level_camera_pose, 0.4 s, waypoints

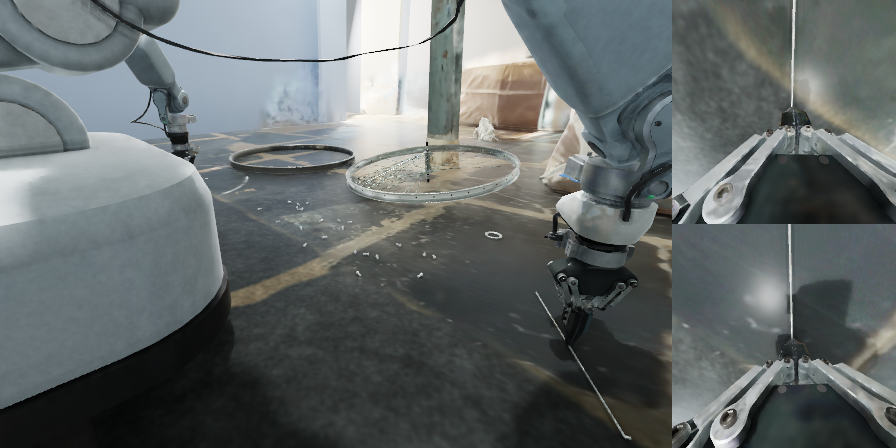R 317 328 383, 0 100 1, 98 1 -18, 1. L -547 328 1227, 0 100 1, 97 0 -23, 1. Camera 338, 0 37 93, 100 1 0
R579582346500600501598501482001 L363582557500600501597500477001

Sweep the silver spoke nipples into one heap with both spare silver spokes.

R578577346500600501598500480000 L366575555500600501597500474000
